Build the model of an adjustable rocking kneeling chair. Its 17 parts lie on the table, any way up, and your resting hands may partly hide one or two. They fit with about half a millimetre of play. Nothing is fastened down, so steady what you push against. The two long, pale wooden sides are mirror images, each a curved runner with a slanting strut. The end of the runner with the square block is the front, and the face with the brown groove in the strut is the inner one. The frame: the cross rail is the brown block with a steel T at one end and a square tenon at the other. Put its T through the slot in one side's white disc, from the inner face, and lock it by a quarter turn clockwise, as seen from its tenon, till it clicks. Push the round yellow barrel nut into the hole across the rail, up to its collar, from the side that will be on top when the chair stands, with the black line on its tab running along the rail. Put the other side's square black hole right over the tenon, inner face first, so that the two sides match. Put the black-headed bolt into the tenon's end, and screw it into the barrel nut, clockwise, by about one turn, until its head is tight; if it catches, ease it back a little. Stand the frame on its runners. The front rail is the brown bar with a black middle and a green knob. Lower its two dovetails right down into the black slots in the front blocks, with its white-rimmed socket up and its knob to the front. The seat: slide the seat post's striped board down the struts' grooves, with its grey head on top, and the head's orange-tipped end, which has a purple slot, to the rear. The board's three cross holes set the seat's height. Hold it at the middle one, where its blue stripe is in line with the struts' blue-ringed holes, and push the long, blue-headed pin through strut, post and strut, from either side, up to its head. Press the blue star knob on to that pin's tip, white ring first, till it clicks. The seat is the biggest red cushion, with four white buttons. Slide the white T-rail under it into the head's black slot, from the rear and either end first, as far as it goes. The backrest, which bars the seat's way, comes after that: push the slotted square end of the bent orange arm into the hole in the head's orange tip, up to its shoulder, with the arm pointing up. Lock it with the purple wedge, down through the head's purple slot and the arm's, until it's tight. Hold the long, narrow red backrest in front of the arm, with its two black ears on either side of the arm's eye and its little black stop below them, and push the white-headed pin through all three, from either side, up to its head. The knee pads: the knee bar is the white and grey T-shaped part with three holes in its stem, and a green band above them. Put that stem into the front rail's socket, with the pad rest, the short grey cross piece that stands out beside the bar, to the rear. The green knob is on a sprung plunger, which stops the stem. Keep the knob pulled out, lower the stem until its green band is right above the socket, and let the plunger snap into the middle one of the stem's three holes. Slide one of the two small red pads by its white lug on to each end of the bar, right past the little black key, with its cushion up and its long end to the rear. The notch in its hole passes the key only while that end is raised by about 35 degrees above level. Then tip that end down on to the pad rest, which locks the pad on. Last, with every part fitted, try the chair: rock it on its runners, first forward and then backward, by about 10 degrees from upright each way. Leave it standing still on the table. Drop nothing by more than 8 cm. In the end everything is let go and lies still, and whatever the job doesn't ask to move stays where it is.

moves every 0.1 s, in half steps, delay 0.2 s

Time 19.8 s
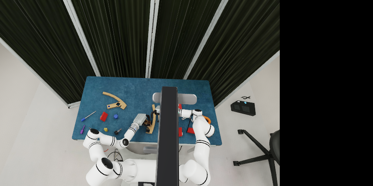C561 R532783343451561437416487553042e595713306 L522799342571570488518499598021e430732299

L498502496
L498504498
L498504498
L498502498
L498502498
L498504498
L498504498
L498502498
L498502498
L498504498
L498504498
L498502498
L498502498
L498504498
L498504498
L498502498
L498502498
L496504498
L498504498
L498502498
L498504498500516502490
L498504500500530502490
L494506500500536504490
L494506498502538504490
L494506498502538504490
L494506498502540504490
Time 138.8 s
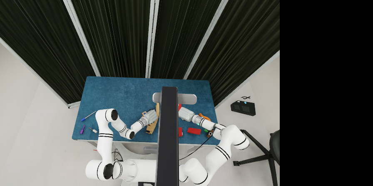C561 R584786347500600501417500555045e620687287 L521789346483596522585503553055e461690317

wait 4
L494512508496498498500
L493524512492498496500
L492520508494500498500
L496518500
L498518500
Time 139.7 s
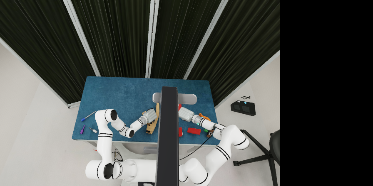C561 R584786347500600501417500555045e620687287 L520792349484597519584503554055e460692318

L496520500
L498512500
L500512500
L500514500
L498516500
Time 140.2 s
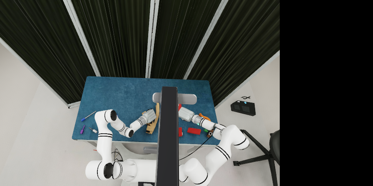C561 R584786347500600501417500555045e620687287 L520795349485597519584503554055e459696318

L496516500
L498510500
L500506498
hold
L500502498498500500460
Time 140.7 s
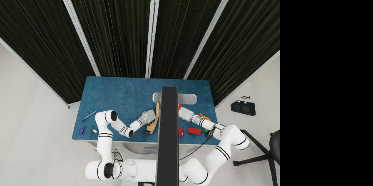C561 R584786347500600501417500555045e620687287 L519798350484597519584503554055e459698318

L500500498498500500460
L500500498500500498462
L500500498500500498470
L500500500500500500470
L502500500500500500470
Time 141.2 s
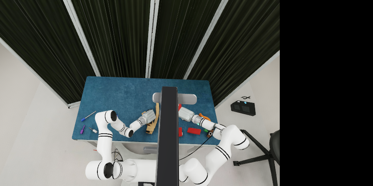C561 R584786347500600501417500555045e620687287 L519798350485597518584503553035e459698318

hold
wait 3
L500478500500502500490
L498458502502504502490
L495450518514514503490
L493456528524522503490
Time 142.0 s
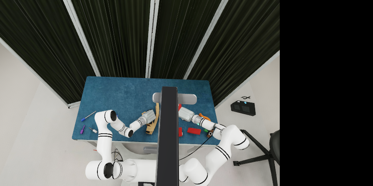C561 R584786347500600501417500555045e620687287 L519795349484597518585504552035e457696318

L487466529526526505490
L487468527526526505490
L487466531528528505490
L487466529528528505490
L487466529528528507490
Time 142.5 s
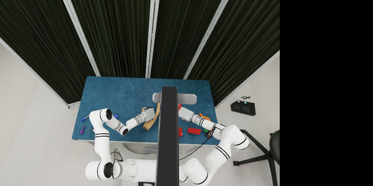C561 R584786347500600501417500555045e620687287 L517786355487590542595499532035e452691317

L489466527528528507490
L491468526528526507490
L493470522528524507490
L497474518530522507490
L501476514532520506490
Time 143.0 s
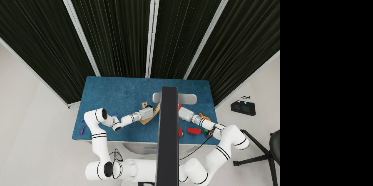C561 R584786347500600501417500555045e620687287 L514779361495574567600501506035e447690317

L504482508532516506490
L508486504532516508490
L506488504532516508490
L506486506532516506490
L506486504532516506490
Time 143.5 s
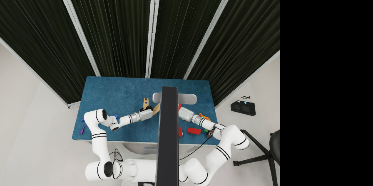C561 R584786347500600501417500555045e620687287 L515776363502551586599510492035e447693317

L508486504532516508490
L508486504532516508490
L508486504534516506490
L500490504534516506490
L494496502532516506490
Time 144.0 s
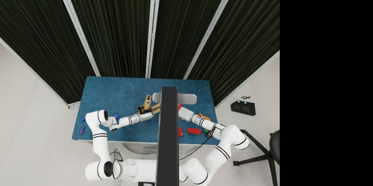C561 R584786347500600501417500555045e620687287 L517773364511527596596522483035e447697317

L478508495532514506490
L465518486532514506490
L466530462525506511490
L477530445521500513490
L485530443513498511490
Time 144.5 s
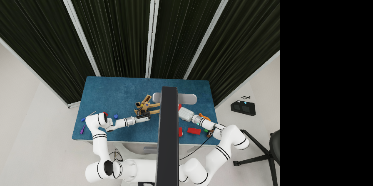C561 R584786347500600501417500555046e620687287 L511777361521499598591536480035e444706316

L481532447513496513490
L483532445517496515490
L483536437515494515490
L488522463506496508490
L490518468504496506490
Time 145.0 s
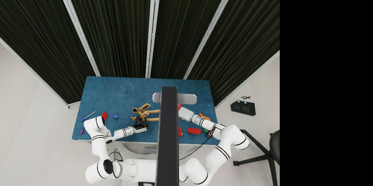C561 R584786347500600501417500555046e620687287 L507786345521487597585552489035e440715312

L490516466512496507490
L490524458508496508490
L490518468506496506490
L493510478506496504490
L495504488
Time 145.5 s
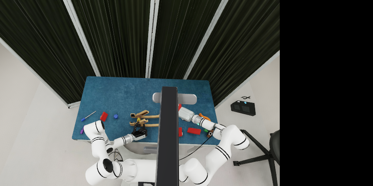C561 R584786347500600501417500555046e620687287 L505791337520482596581558494035e439722309

L498506496
L498508498502500500490
L498510496
L498510496502500500490
L500510496
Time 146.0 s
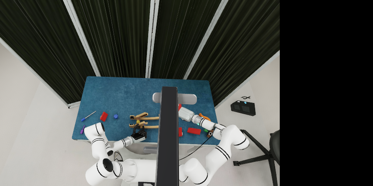C561 R584786347500600501417500555046e620687287 L504794335520481596580560495035e438726307

L500510496504500500490
L500506498
hold
L500494500
L500494502
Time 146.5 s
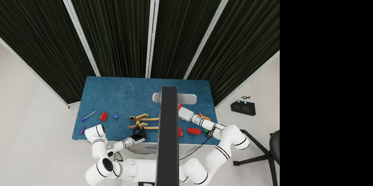C561 R584786347500600501417500555046e620687287 L504797334520480596580560496035e439729306

L500494502
L500494502
L500494502
L500494502
L500496502
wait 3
L500504500500498502490
L500510500
L500514500
